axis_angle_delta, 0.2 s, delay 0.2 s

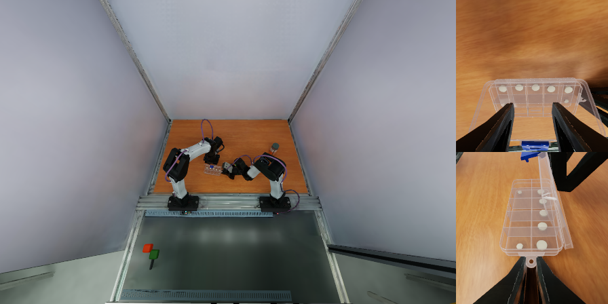R 217 46 14, 15 85 -51, 98 -18 -1, 9. L 263 121 69, -6 1 -100, -21 -98 0, 39. Camera -162 6 967, 50 0 -86, 0 -100 0

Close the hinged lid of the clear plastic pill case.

right position: 0.0 0.0 0.0; rotation: -0.82 -0.51 0.28 0.2; gripper: 0.0
left position: -3.4 0.6 -1.7; rotation: -0.04 -0.86 0.51 3.0; gripper: 4.0
